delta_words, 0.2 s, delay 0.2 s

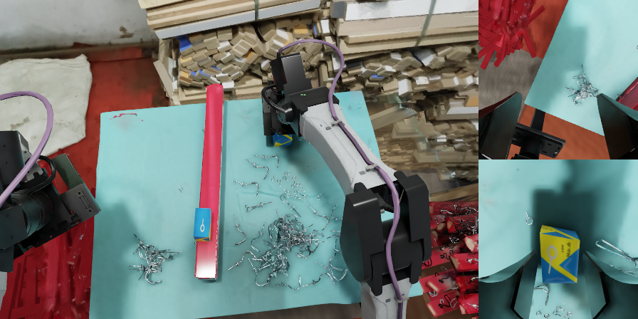R 100 728 388, -4 87 48, 100 1 8, 52. L -292 549 124, -25 89 39, 85 1 52, 87. Camera 764, -1 92 38, 100 1 0

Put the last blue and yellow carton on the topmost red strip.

R right 1 down 4 near 4 cw 1 close 1 L right 0 tipaway 0 open 1
